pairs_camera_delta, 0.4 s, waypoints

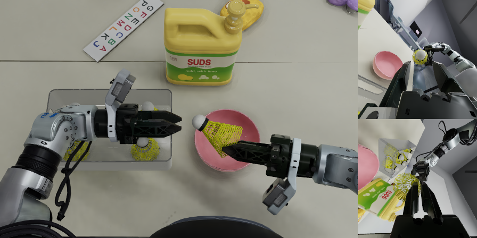R 82 47 587, -95 -13 27, -28 10 -95, 4. L -7 8 605, 100 1 -5, -5 29 -96, 44. Camera 742, 0 -38 -92

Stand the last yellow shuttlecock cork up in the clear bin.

R: position x=+0 y=-1 z=+0 rotation rx=+0.0 ry=-0.1 rz=+0.3 grip=-4 | L: position x=+34 y=-3 z=-4 rotation rx=-2.1 ry=+1.1 rz=-0.3 grip=+1
